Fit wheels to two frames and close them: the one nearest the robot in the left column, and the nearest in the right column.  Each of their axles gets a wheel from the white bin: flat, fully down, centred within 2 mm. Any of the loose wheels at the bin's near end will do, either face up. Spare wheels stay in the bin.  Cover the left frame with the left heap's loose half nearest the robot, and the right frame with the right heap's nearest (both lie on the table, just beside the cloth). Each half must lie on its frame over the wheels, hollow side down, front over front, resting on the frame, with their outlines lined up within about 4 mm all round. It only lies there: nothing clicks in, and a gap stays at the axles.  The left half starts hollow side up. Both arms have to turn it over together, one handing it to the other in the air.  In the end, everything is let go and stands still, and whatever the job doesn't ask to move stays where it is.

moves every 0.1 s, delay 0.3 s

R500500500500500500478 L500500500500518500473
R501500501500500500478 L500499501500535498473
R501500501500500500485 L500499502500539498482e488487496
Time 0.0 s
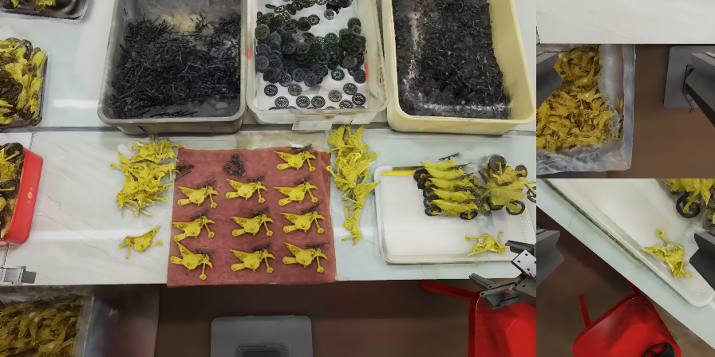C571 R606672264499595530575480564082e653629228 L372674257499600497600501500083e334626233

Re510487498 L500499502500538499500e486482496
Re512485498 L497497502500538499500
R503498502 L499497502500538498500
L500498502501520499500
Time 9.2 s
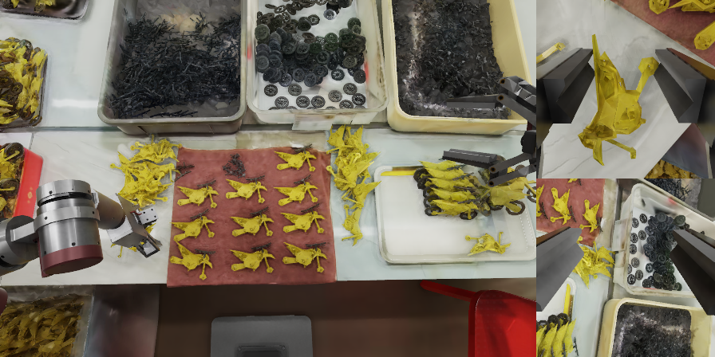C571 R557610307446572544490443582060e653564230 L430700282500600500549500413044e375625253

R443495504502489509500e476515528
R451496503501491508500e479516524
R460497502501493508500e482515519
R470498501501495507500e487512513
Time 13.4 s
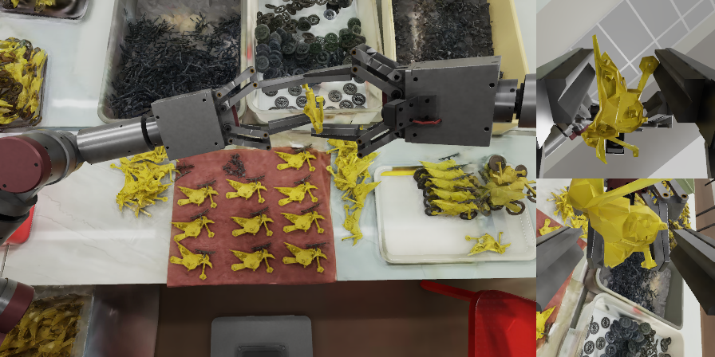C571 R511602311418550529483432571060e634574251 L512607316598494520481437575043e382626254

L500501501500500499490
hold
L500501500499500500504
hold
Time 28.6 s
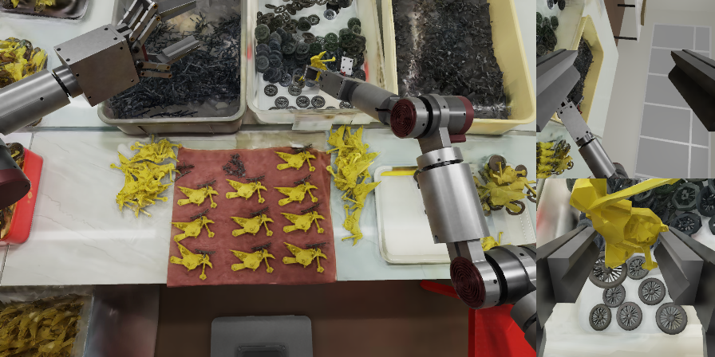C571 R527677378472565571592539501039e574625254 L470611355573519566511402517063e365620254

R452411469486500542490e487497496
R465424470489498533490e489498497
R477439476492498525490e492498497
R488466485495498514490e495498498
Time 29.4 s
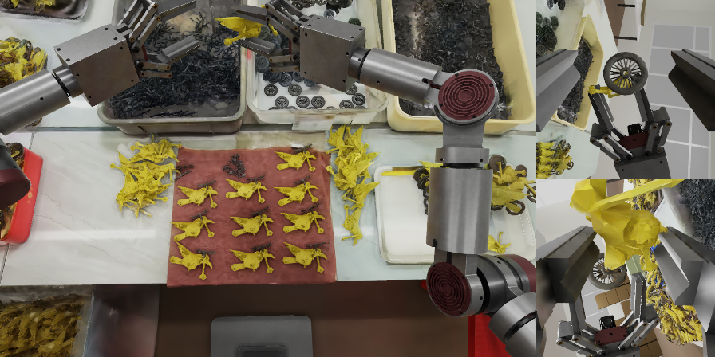C571 R487616357422528556507593464039e564623252 L470611355573519566511402517063e365620254

hold
L506500502e504497502
L516501506e511491506
L518500506e512490506
L511498503e507494504
L503498501
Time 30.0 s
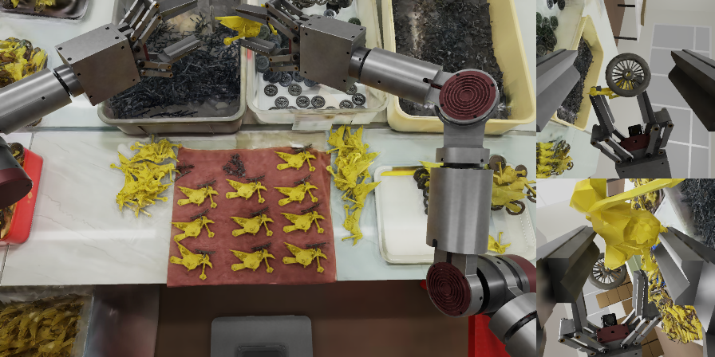C571 R487616357422527556507593464039e564623252 L471611356573519566511402517063e366619254

hold
hold
hold
hold
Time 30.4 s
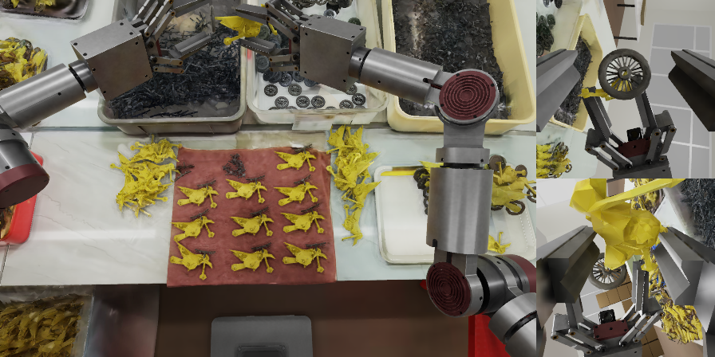C571 R487616357422527556507593464039e564623252 L475611358573519566511402516063e368617256

L501500499501500500468
L501501499500500500468
L501501499500500500479
L501499500500500500495
R501500500 L499500500500500500495
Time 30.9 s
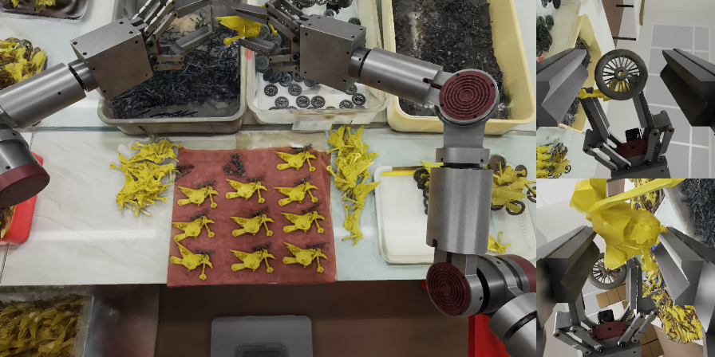C571 R487616357422527556506593463039e564623252 L475611358573519566511402516045e368617256

R502500500 L498500499500500500495
R502500500 L498500499500500500505
R502500500 L498500500
R503500501e508502503 L498500500
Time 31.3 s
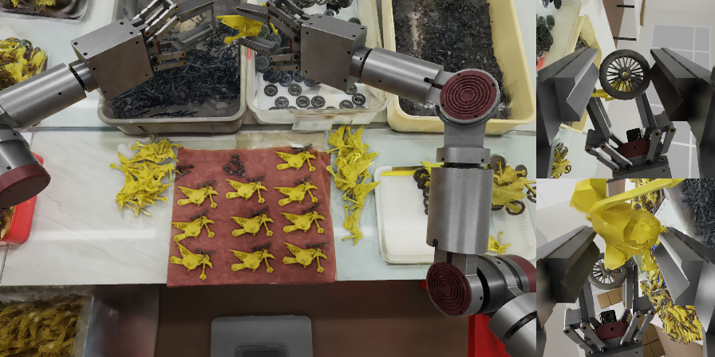C571 R488616357422527556506593463039e564623252 L475611358573519566511402516037e368617256

R503500501e508502503 L497500500
R504501501 L497500500
R503501501 L497500500
R503501501 L497500500
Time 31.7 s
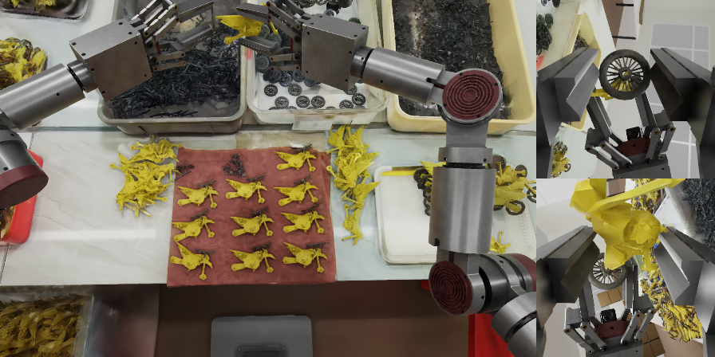C571 R488615356421527555506593464039e565623252 L475610357573519566511402516037e368617255

R503501501 L496500500
R504501501 L497500500
R503500500
hold
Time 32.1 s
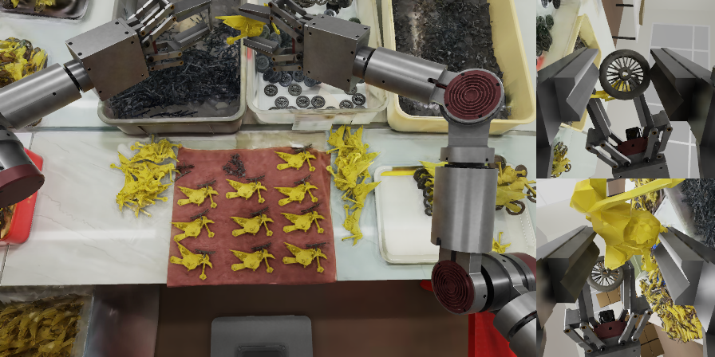C571 R489616357421527555506593464039e566624253 L473610357573519566511402516037e367617255

hold
hold
hold
R501508502501500497490e501499501
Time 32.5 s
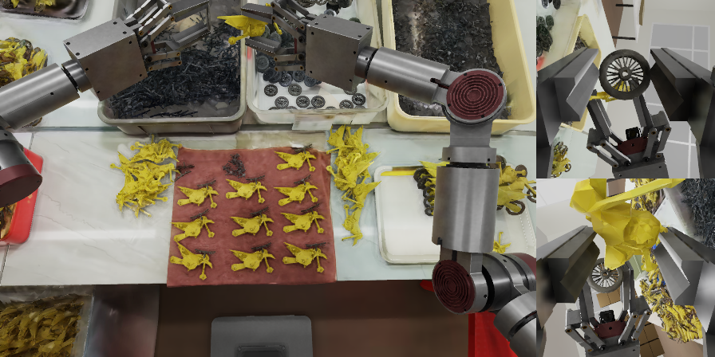C571 R489616357421527555506593464039e567624253 L473610357573519566511402516037e367617255

R504527508502500489490e503498502
R510551514504500479490e505496504
R520573518506500470490e507496504
R535586520508498462490e509495505
R551590521509496456490e511494506
R568589520510494452490e512493506
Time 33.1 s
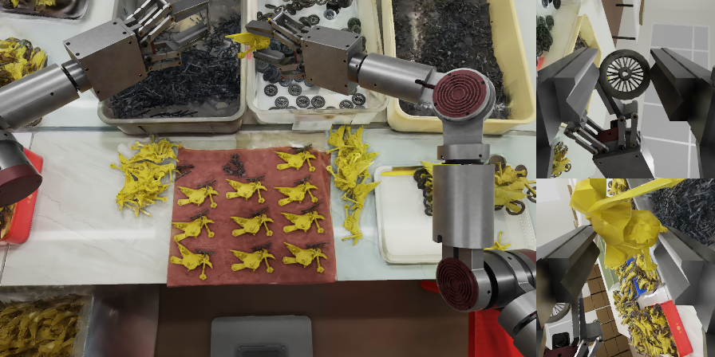C571 R493632361429541557527591468039e569623254 L473610357573519566511402516037e367617255

R582579518510491450490e512494506
R589568515507490451490e512492506
R588551513505489456490e511491506
R577534509503490463490e509493505
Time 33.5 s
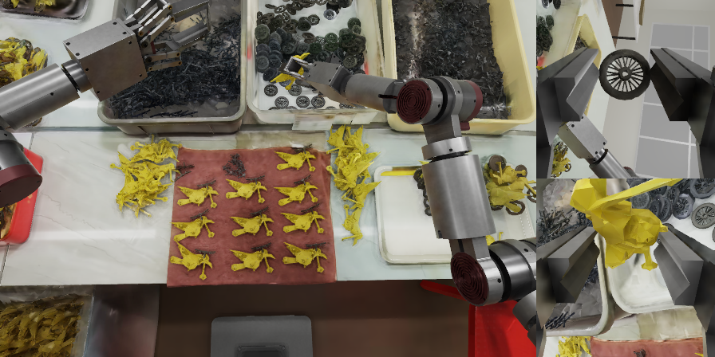C571 R516670369462570561581557485039e573621256 L473610357573519566511402516037e367617255

R562521507502492471490e507495503
R537510505501495483490e504497502
R515503502500498494490e502498501
R502499501
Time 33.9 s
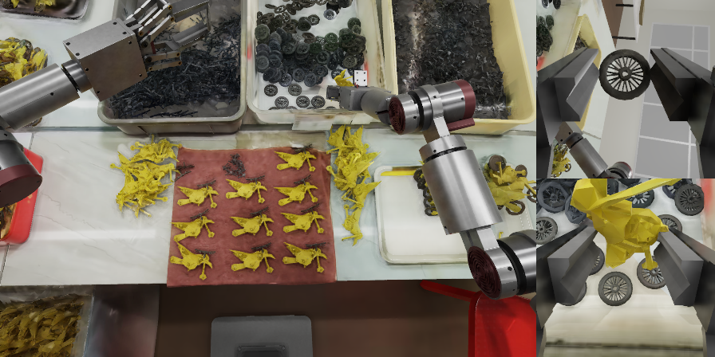C571 R549690373498578563600501503039e577618258 L473610357573519566511402516037e367617255

hold
hold
hold
hold
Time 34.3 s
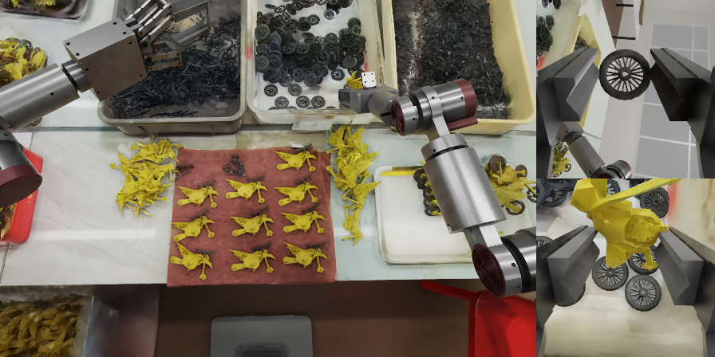C571 R556692374504577563599490506039e577617259 L473610357573519566511402516037e367617255

L507505496501501503500e503500501
L526520484502505508500e511500502
L551539468505511515500e521500504
L571558449508517523500e532499505
L580570433511522527500e540499504
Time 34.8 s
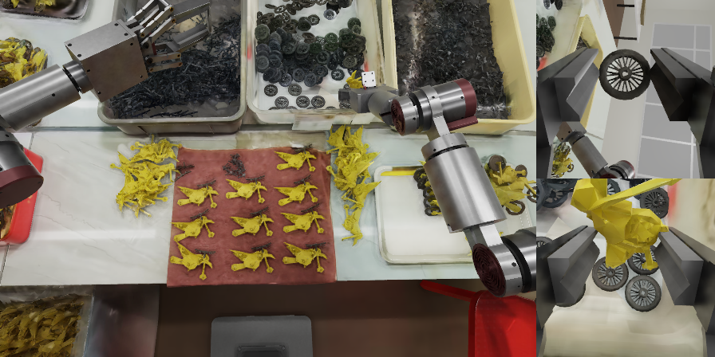C571 R556692374504577563599490506039e577617259 L475612356573520565514402515037e368617255

L583579417514527531500e547498502
L576583407517529532500e551498499
L565584402519532532500e553497495
L551584400522534532500e554497491
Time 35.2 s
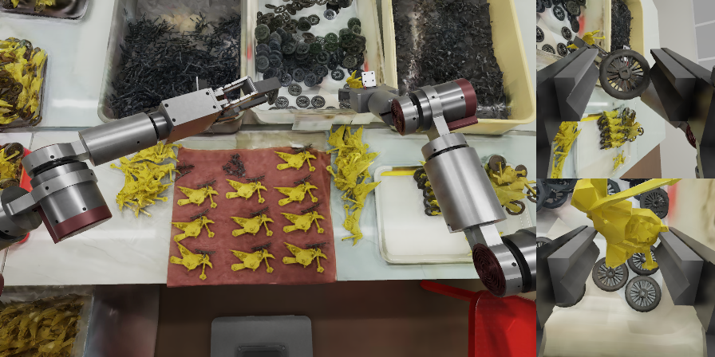C571 R556692374504577563599490506039e577617259 L504639333578540548550414492037e381617257

L536578405522534530500e551496488
L522569416522533527500e547496485
L512558429520530523500e541497484
L504545447517525518500e532498485
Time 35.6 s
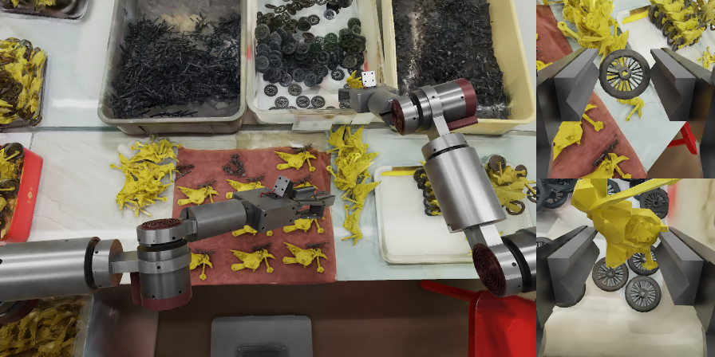C571 R556692374504577563599490506039e577617259 L528675293570566528567454441037e402616255

L501531462513518513500e524498488
L499518478508511508500e515498492
L500506491503505503500e506499497
hold
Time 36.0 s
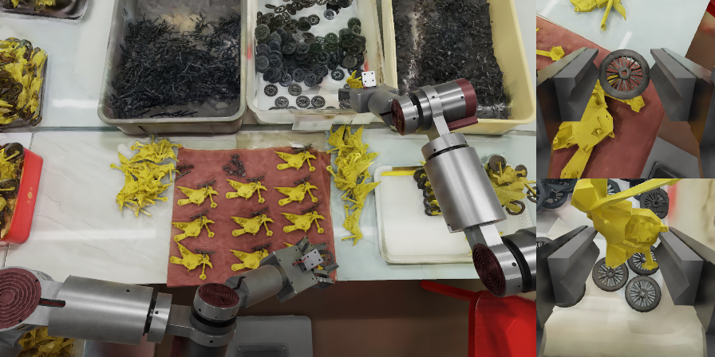C571 R556692374504577563599490506039e577617259 L532698267557579522545493411037e418615249

hold
hold
hold
R501501499 L500501500
